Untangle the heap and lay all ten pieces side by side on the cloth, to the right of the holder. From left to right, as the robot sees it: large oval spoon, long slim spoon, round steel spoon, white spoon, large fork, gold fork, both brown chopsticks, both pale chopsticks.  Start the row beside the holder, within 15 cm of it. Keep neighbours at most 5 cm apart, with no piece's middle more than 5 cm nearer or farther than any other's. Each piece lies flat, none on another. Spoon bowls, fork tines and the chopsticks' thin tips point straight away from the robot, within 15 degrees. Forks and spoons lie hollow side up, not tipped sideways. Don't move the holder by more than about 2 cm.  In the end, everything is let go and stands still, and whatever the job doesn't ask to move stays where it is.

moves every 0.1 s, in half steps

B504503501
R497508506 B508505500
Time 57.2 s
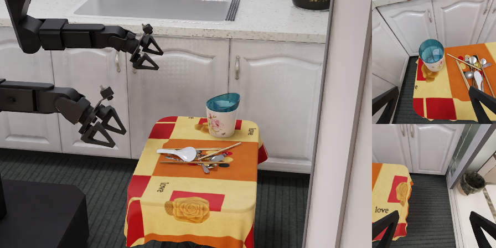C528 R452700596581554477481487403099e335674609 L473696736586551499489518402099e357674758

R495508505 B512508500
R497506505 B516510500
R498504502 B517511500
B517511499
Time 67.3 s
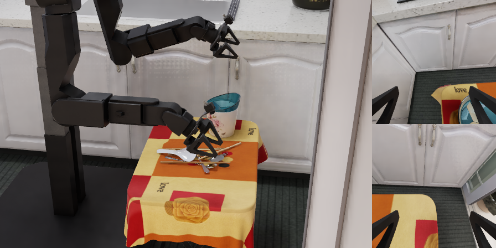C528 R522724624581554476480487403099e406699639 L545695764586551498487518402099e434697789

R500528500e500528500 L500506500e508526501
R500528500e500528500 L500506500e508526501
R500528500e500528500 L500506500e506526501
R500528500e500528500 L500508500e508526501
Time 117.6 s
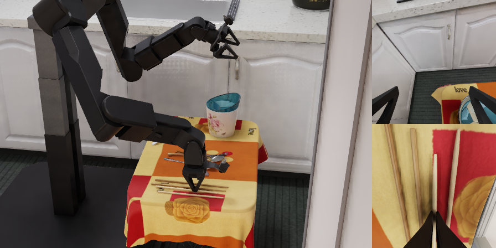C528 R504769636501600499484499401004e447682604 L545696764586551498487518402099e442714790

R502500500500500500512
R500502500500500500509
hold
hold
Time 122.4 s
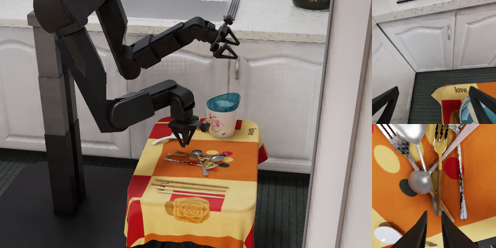C528 R495761694504600499443502418019e444708649 L545696764586551498487518402099e441712790

R479542505501500508500
R481528509501500508500
R486510516
R491502522
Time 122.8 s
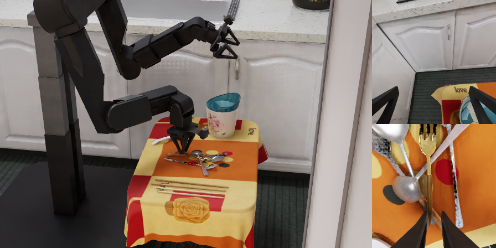C528 R494765692502600498442499418019e441709649 L545696764586551498487518402099e441712790

R491502522
R491512522
R491522520
R486518514
R485512506
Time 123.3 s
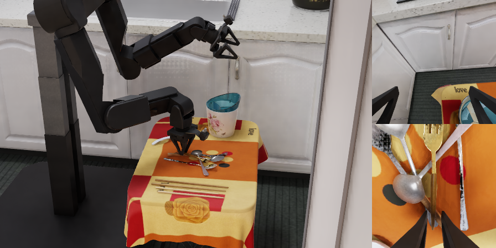C528 R494767693502600499443500418019e440710651 L545696764586551498487518402099e441712790

R491506507
R491504507
R491504507
R491504509
R493504507
R495500507
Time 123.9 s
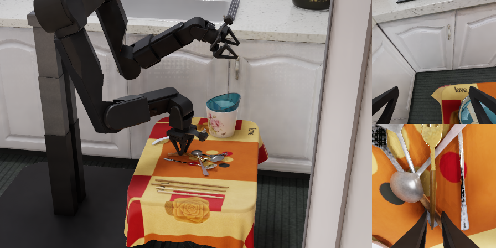C528 R493768694501600499442500418019e440710651 L545696764586551498487518402099e441712790

R499498504
hold
hold
hold
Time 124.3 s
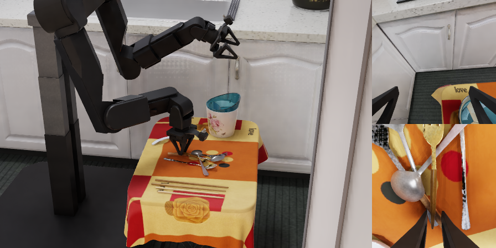C528 R493768694501600499442500418019e440710652 L545696764586551498487518402099e441712790

hold
R498498502
R499498504
R501498504500500500480
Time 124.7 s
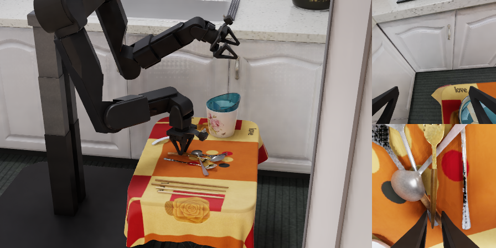C528 R493768695501600500443500418015e440710652 L545696764586551498487518402099e441712790

R500498502500500500480
R498500500500500500490
R499500496500500500495
R497500496500500500495
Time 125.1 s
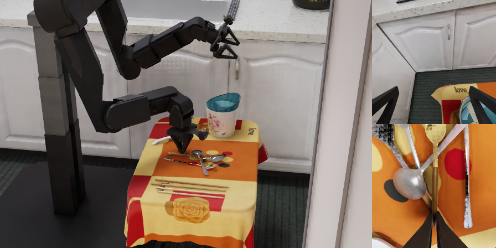C528 R493768695501600500443500418005e440710652 L545696764586551498487518402099e441712790

R497500496498500500495
R501492496
R505484495
R512466486498496498496
R521448479497492496496
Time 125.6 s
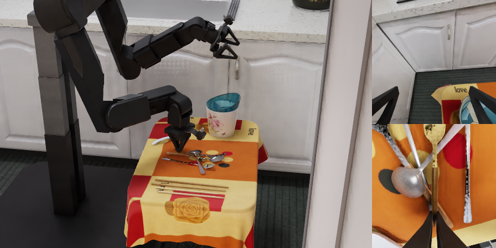C528 R490766697496600501443498418005e441709650 L545696764586551498487518402099e441712790

R524446432495480493496
R526446393492470489496
R506462366489466492496e511442357
R496468365489462494496e499436359
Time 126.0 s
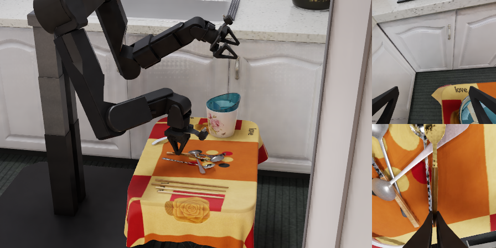C528 R489761678496600497461495408005e443702631 L545696764586551498487518402099e441712790

R499474369489460492496
R496486377493464493496
R494518418495472495496
R499540450495482495496e491480469
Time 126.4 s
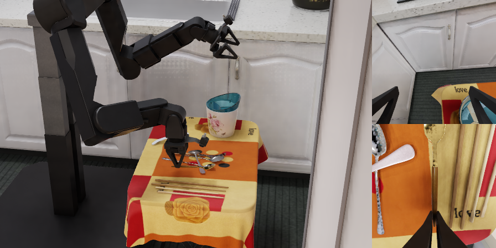C528 R490761659503600491482491402005e438695614 L545696764586551498487518402099e441712790

R493548483498492500496e503492495
R499538482494496503496
R508514487
R509500493
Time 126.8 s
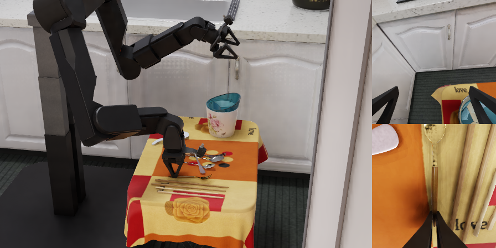C528 R487769657501600490486490401005e438695614 L545696764586551498487518402099e441712790

R512492500
R512492500
R512492500
R508494501
R504496501
R504496501
R502496502
hold
R500498502500500500522
R500498502500500500522
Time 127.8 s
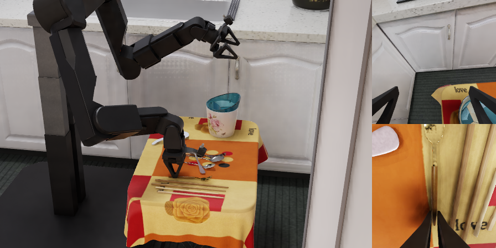C528 R488769657502600490486491401016e438695614 L545696764586551498487518402099e441712790

R500498500500500498518
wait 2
R502496500
hold
R500488500
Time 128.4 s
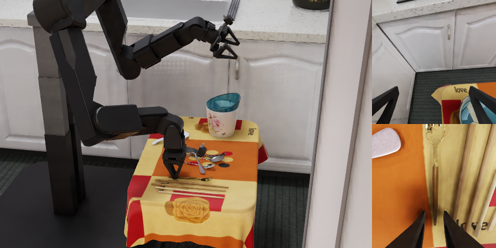C528 R488769657502600490485491402026e438695614 L545696764586551498487518402099e441712790

R500480500
R502462500500484498500
R508446499499468494500
R518438497500442490493
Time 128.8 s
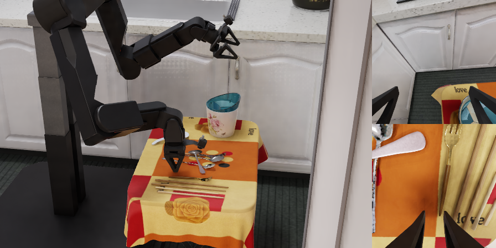C528 R489763660505600493501493400025e440691611 L545696764586551498487518402099e441712790

R520440499502424488493
R526452512502418490500e538428456
R532464523504418489500e546432471
R535476529505418493500
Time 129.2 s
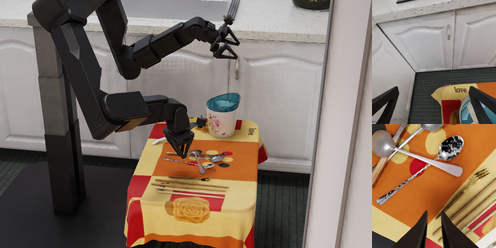C528 R494755666513599503552496415019e446681605 L545696764586551497487518402099e441712790

R532488521503422495500
R536500513504424497500
R543502516504424497500
R548504523504422497500
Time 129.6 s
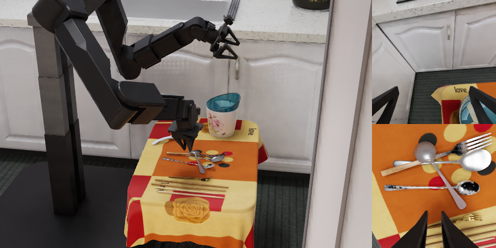C528 R499752675508598521595499467019e458670607 L545696764586551497487518403099e441712790

R548506535504422497500
R543522530502426500500
R536536523502430502500
R523546507496464503500
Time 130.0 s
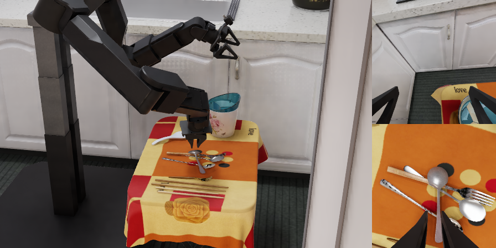C528 R505756685495596528598499520019e472665620 L545696763586551497487518403099e441712790

R516546496492496501500
R504532487494502501500
R502518488
R495510495
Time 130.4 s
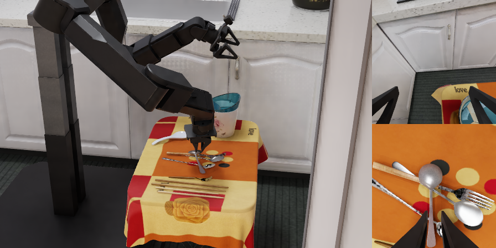C528 R508759685496596526598499521019e475665625 L545696764586551498487518402099e441712790

R493508497
R493508495
R493508495
R495506497
R496504499
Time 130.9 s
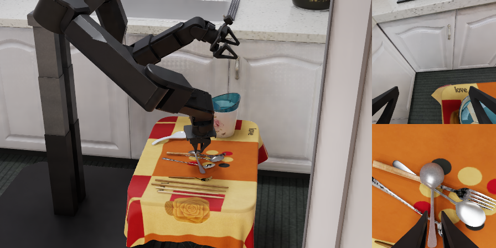C528 R507760684495597525598499521019e475666625 L545696764586551498487518402099e441712790

hold
hold
hold
hold
R498516502 L491504493492514503460
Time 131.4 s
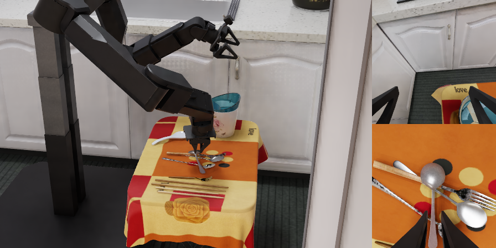C528 R507761684495597525598499522019e475666626 L544696762586551494484516403092e440712791

R497530507 L482508489483528507460
R495534509 L476510504483532509460
R497528509 L477510520485530508465
R502512502 L478514515485532508481
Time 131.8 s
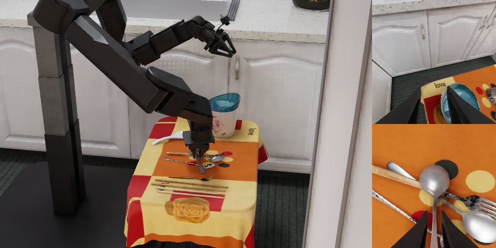C528 R506766685495597525598500522019e475669629 L540697757577552464458499409032e438710798

R504502499 L475520510483532511494
L476524514486530512500
L475522510484532513500
R501510504 L475524510484532513500
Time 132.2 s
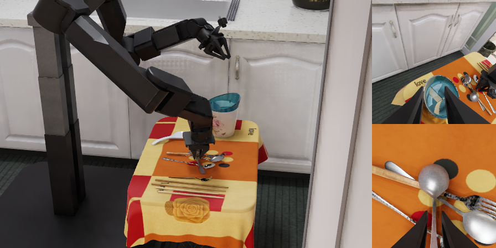C528 R506767685495597525598499521019e475669629 L533700753560549437436483425029e436706806

R499524506 L476526512484530513500
R497520507 L471530507484530513500
R496508503 L470532503484532513500
R498502500500500500481 L465534495482534515500
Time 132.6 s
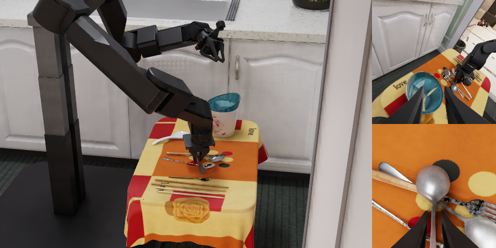C528 R506769686495597525598500522013e475671631 L527702751539540417421468447029e437703812

R498502500500500500481 L467534497484532517500
R502494502500500498492 L467530495484532515500
R502484500500500500495 L466528491484532513500
R504466501500506502495 L460536490486530514500
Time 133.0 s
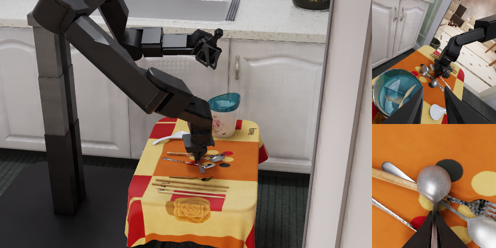C528 R505769686494597524598501521006e475671631 L518707747514529405414456474029e441700815

R508450499499510506495 L456538489486530516500
R505448503499524518495 L449538486484528517500
R515450494494542529495 L447540484484526517500
R522458488495548531495 L440542479487520520500
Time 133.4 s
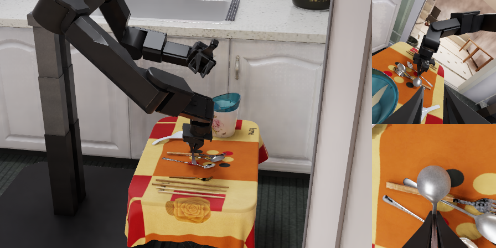C528 R502763689482596524598517506006e475670630 L509712743494516402415447496029e444699815

R526466486495550531495 L437544475489514522500e495494507
R516466498501550534495 L431540472488506524500e473504506
R513468504507548533495 L423550473494502529500
R511470506511548533495 L425540473493494531500
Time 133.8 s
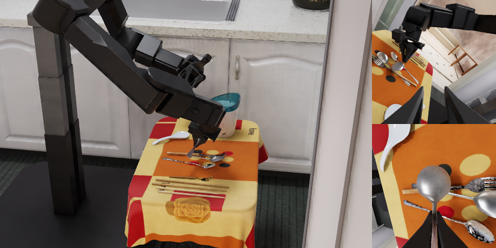C528 R505755688467588534585544470006e474671629 L496722738489508401428431502029e438700815

R501474506513550534495 L423528461490490530500
R498476500515550534495 L434520452490484530500
R499474496519552531495 L447516456493480531500
R500472488523554529495 L467508457493478531500
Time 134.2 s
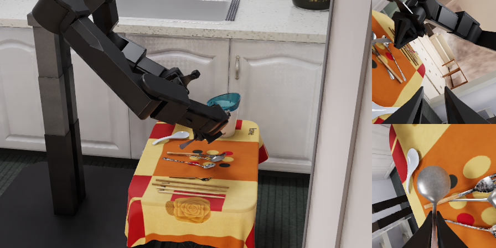C528 R505751692463576554560564452006e471674628 L485729730499503400445417498029e424705812

R495470491529552528495 L479504453493478531500
R492466501532550523495 L488500451492478529500
R493466505534550521495 L495496454490478530500
R493460505537550517495 L504494459491478532500
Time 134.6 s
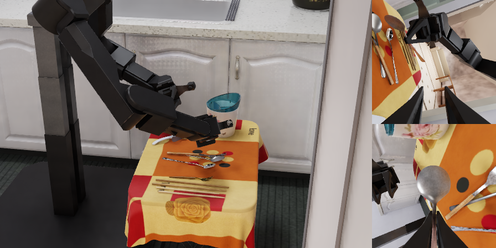C528 R504747694478553582524585452006e460681618 L483734720517502401472404493029e413709805

R492462501539552514495 L508492462489476532500
R490460502540550510495 L511486464487476532500
R490462502539550506495 L509486466485478533500
R492460503541552502495e398554481 L509486468487484520500
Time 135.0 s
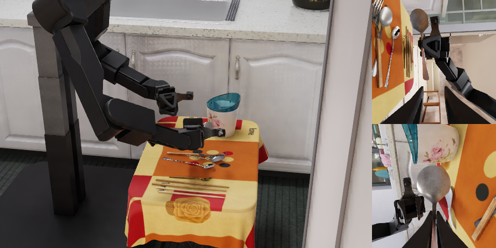C528 R504742696509527596503596472006e445689613 L486735713532502405497400497029e408712798

R492458501542552500495e390562495 L511488468491490509500
R492458501544554495495 L512492474495494505500
R497454507543554491495 L511494476
R501462506525530492495 L510492486
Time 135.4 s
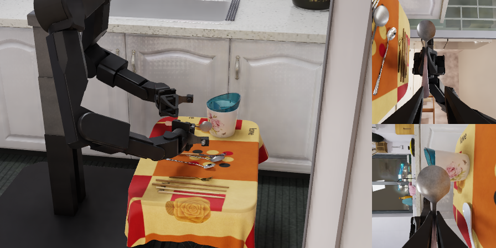C528 R502739695544504590499600497006e427700614 L488734708536500407500400501029e407714793

R500472512512506496495e474518514 L505496493
R507474505505500495495e489506508 L500502498
R516468498505504493495
R507478503
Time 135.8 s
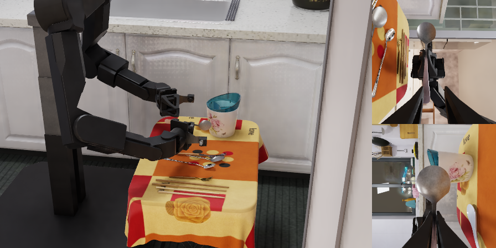C528 R502738695546501589499600499006e424702615 L488734708536499407500400501029e408714793

R505478503
R504484501
R504488499
R504494497
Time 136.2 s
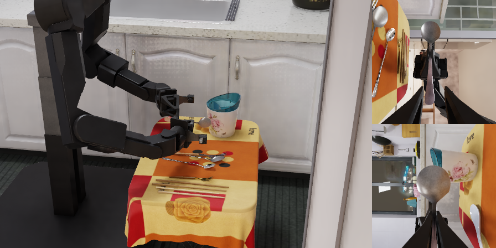C528 R502736696545499589500600500006e424702615 L488734708536500407500400501029e408714793

R504494497
R504496497
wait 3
L506502485502504498500
L512504470504506497500
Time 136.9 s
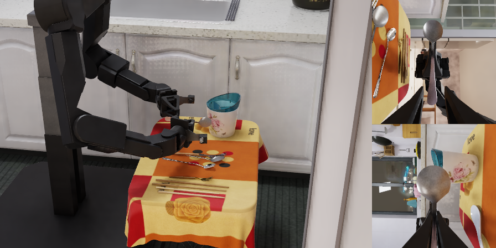C528 R502736696546499589501600501006e424702615 L489735706534501406500400499029e409715792

L520504457504506497500
L519504453504506497500
L514504461
L510500472
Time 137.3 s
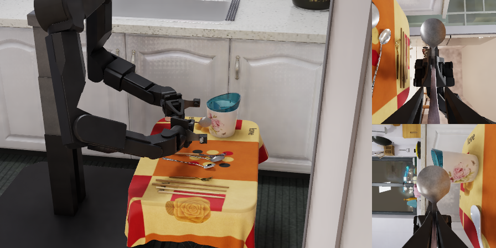C528 R502736696546499589501600501006e424702615 L492735699531502405497400497029e415716787

L503502483
L500502490
L499500496
hold
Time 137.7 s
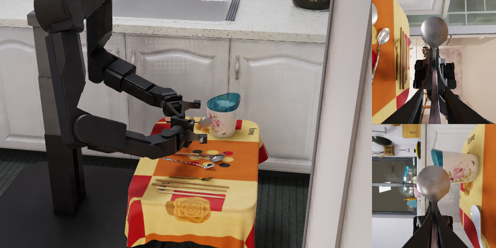C528 R502736696546499589501600501006e424702615 L493736696531502405498400497029e416717786

L500498500500500500471
L500498500500500500471
L500498500500500500485
L500498500500500500492
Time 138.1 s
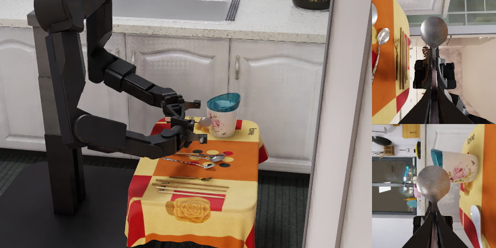C528 R502736696546499589501600500006e424702615 L493736696531502405498400497009e416717786

L500498500500500500492
L500498500500500500492
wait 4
R500500500500500500519
R500500500500500500519
R500500498500500500516
hold
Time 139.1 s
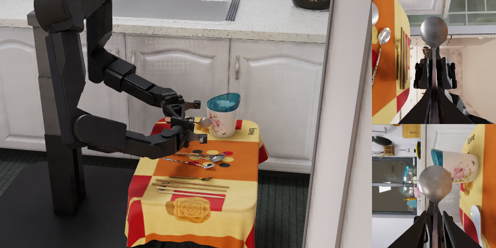C528 R502736696546499589501600501023e424702615 L493736696531503405498400497009e416717786

hold
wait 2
R491500481
R482500462
R477508453481496511500 L495498519
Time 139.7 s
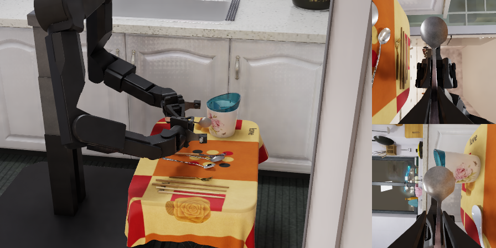C528 R502735693546501589500600499023e423701613 L492736696531502405498400497009e416716787

R472522450463492520500e469466444 L492498538
R480514477450484518500e495462452 L482506566518504499492
R499504506448486520500 L476512591538506498492
R498502527444480519500 L471504600555510489492
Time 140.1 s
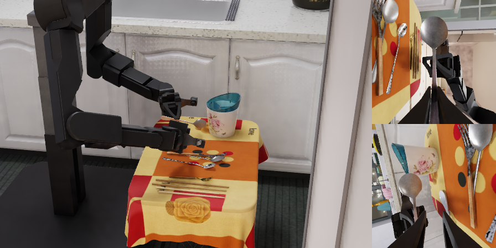C528 R498745688535542584480590462023e424694606 L488740706527520406499402479009e413713796

R512488524443478513500 L469494590559512487492
R508498525441478513500 L464488579558510485492
R503506532442478515500 L459492573558510483492
R503506544444478515500 L452494568556510483492
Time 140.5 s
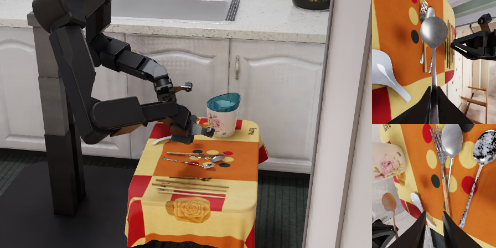C528 R500749686520577561475564428023e439688606 L483743721526553420491418443009e412707809

R504504554443476513500 L456498572556508481492
R503510544441476511500 L471498575554504482492e487466545
R505518532439478511500 L477502576552502482492e489472536
R505530519441482509500 L493502574550498480492
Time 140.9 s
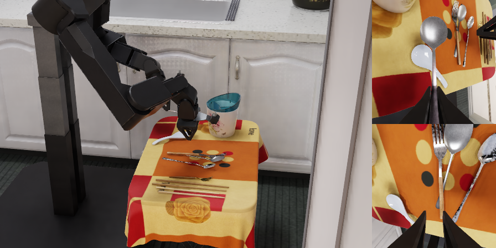C528 R500752694504598521483522404023e463681624 L479746738537579452481456412009e410701817

R509538507440484507500 L500506579551498478492
R504544499462490506500 L506508576547494477492
R510544498486496500500 L502512577545492479492
R506530489e491518509 L497514561536494484492
